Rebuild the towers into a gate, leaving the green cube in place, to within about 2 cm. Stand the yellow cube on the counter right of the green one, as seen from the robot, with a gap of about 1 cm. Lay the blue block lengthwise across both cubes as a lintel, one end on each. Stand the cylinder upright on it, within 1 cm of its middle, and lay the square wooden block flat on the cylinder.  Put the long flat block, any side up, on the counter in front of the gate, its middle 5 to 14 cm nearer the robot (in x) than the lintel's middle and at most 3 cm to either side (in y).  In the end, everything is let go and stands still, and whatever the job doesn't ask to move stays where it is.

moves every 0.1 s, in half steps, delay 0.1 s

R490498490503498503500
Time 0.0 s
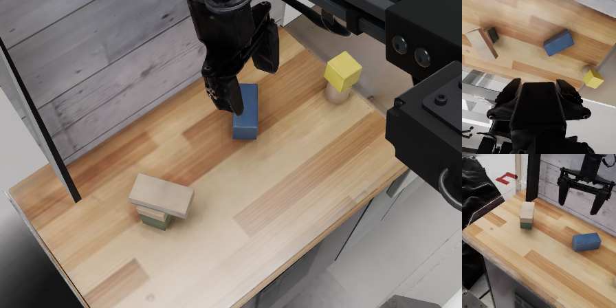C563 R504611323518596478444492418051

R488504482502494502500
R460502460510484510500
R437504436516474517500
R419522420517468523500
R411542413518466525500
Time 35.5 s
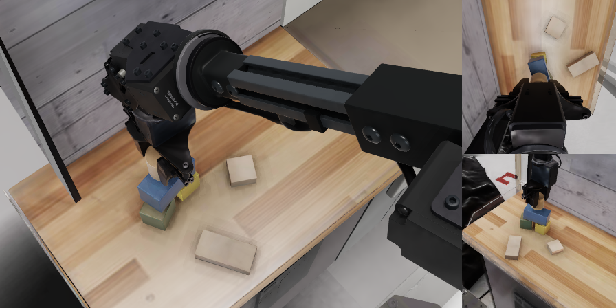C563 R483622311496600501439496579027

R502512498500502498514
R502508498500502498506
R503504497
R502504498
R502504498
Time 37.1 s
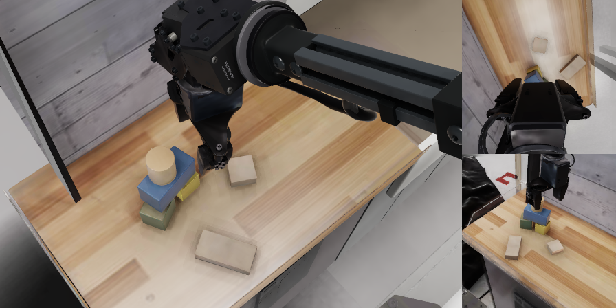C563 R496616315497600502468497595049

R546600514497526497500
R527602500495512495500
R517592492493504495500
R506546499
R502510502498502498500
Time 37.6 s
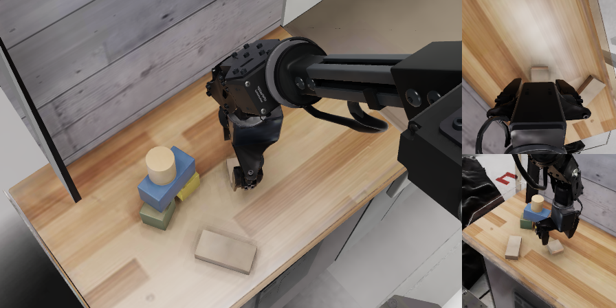C563 R503635318497600503484497599049

R501498504
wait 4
R504510501
R509520502498498498500
R506524501
R504526501500502500500
R502520500
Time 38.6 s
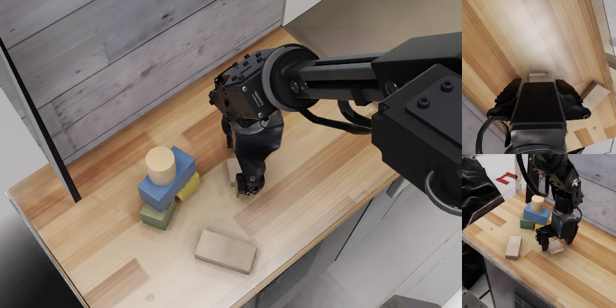C563 R504638318498600502484497599049

R504514499
R504508499498502498469
R502504500500502498469
R502504500500502500482
R502504500500500500490
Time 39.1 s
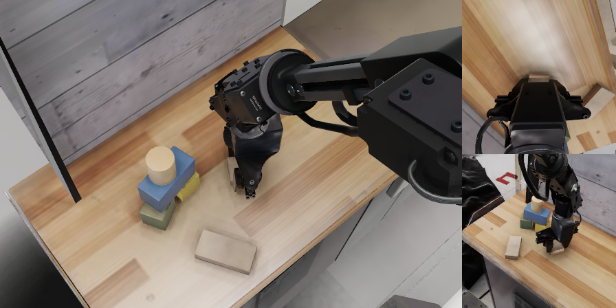C563 R504640318498600502485497599029

R502502500500500500490
R500502500500500500490
R498482502
R495462505503500503490
R487418499501490504490
R478376495500482502490
R448366487505456505490
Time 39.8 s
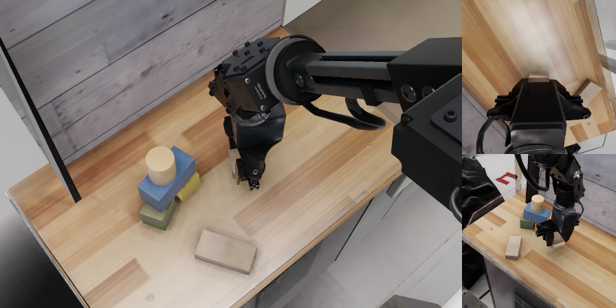C563 R504631318499600501481499598029

R423376476505428505490
R411430467500416502490
R410480463498414500490
R439522464495442497490
R465552471495466497490
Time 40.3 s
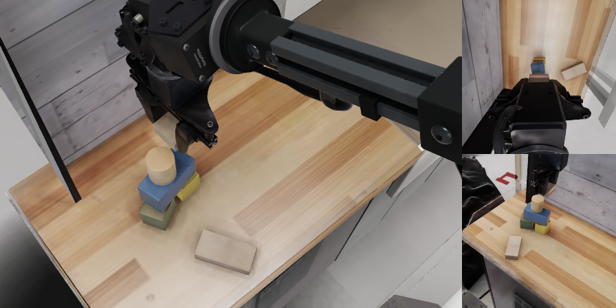C563 R486611313496600502428495569029

R485532489498484498490
R494506499500498500490
R496496501
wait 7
R497510497498498500490
R499520496498496498490
R499520496
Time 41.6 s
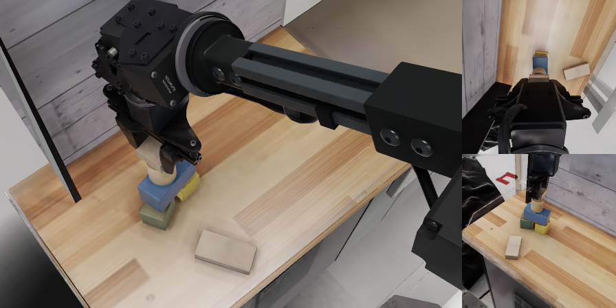C563 R483616311497600501421497561028

R499518496
R502512498500500500514
R502508498500500498506
R502506498
R502506498
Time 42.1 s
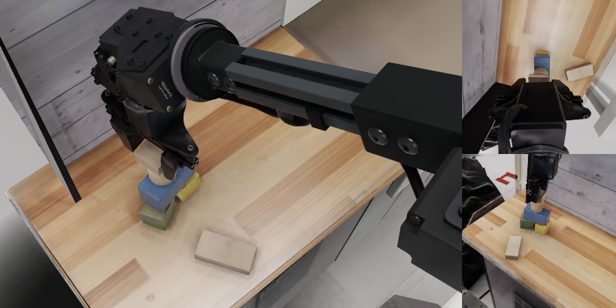C563 R482618311496600501420497560036

R502506498
R502504498
R502504498
R500486500500500502516
R498466502501500504516
R513446501500502502509
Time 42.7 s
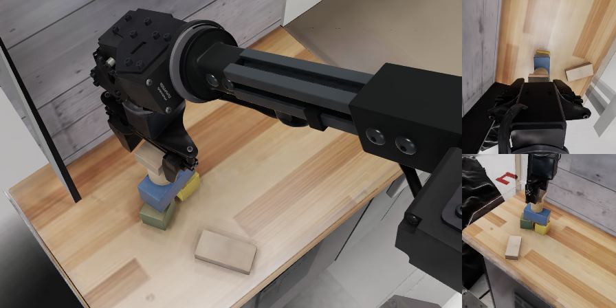C563 R482618311496600500420497560045

R523430501
R551448489500502500500
R579472478
R584490479500502498500
R569494489
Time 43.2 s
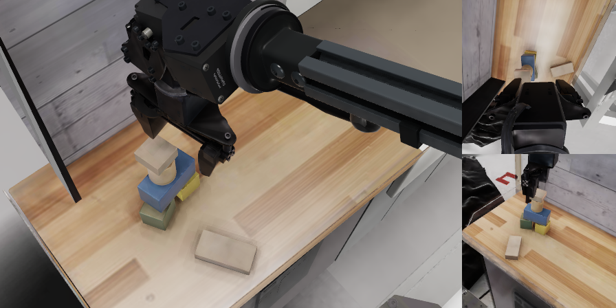C563 R491607308496600501420496560049

R536496496
R510496500
hold
hold
hold
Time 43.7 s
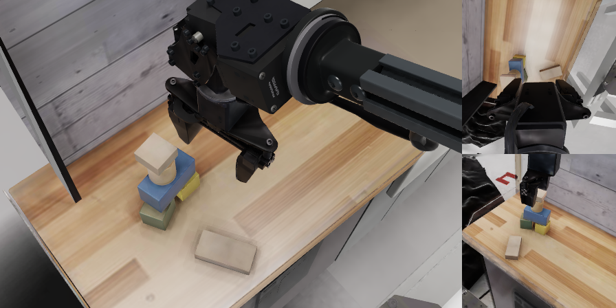C563 R497606306496600500420497560049

hold
hold
hold
hold
hold
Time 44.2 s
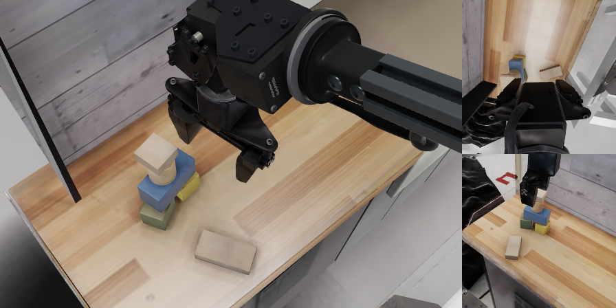C563 R497606306496600500420497560049

hold
hold
hold
hold
hold
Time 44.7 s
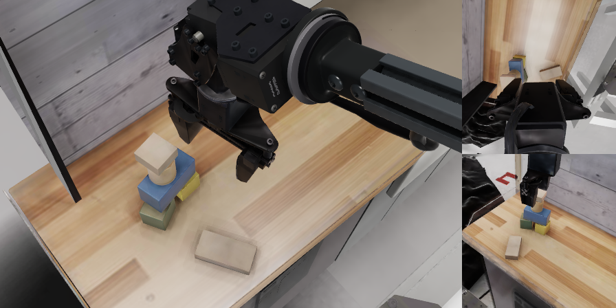C563 R497606307496600500420497560049

done
